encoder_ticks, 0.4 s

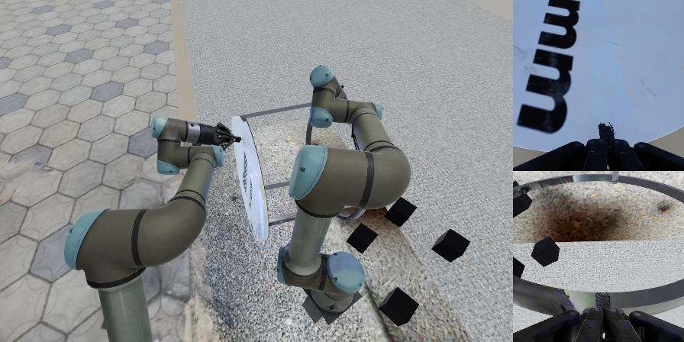R joints 46 -83 100 -131 -121 60, 439 -672 619, -9 -61 -79, 95 -29 12, 1. L joints 59 -55 78 -145 -148 68, 603 -228 603, -20 -87 -46, 93 -32 20, 1. Camera -69 118 1321, 53 -34 -77, -54 -84 0
2577,1098,3184,560,675,2732,1,2714,1424,2935,402,369,2821,1

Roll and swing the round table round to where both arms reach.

2582,1096,3184,564,672,2738,0,2714,1424,2935,402,369,2821,0
